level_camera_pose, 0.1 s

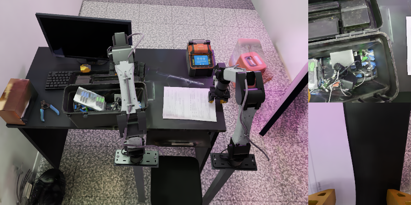R 346 1128 799, -1 100 3, 100 1 -6, 44. L -111 825 742, 2 88 48, 100 2 -6, 94. Camera 1143, 0 82 57, 100 0 0
R586782450499600503600501494044 L472706436502588548600502494094

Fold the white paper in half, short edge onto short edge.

R586783449500600502600501494044
